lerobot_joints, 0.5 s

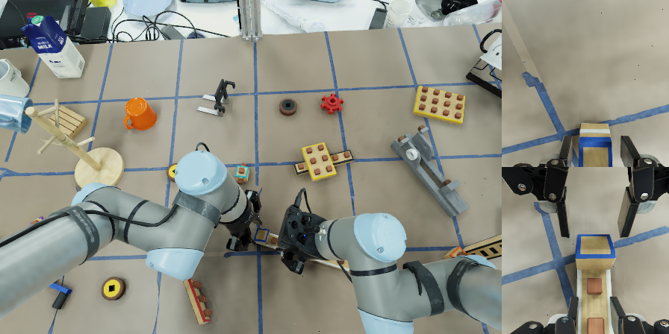R joints 100 -77 148 -177 -64 -59, 332 -60 19, 15 48 -87, 95 -32 -1, 31. L joints -112 -104 -124 -41 75 -94, 356 8 46, -9 -24 -97, 95 -32 -1, 48. Camera 177 -20 802, 42 4 -91, -2 -100 -5
{"right_j1.pos": 99.6, "right_j2.pos": -77.0, "right_j3.pos": 148.0, "right_j4.pos": -176.8, "right_j5.pos": -64.4, "right_j6.pos": -58.7, "right_grip.pos": 36, "left_j1.pos": -112.4, "left_j2.pos": -104.1, "left_j3.pos": -124.0, "left_j4.pos": -40.7, "left_j5.pos": 75.1, "left_j6.pos": -94.1, "left_grip.pos": 54}

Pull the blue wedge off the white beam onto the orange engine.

{"right_j1.pos": 99.6, "right_j2.pos": -77.0, "right_j3.pos": 148.0, "right_j4.pos": -176.8, "right_j5.pos": -64.4, "right_j6.pos": -58.7, "right_grip.pos": 0, "left_j1.pos": -112.7, "left_j2.pos": -105.3, "left_j3.pos": -124.3, "left_j4.pos": -39.1, "left_j5.pos": 75.1, "left_j6.pos": -94.4, "left_grip.pos": 54}
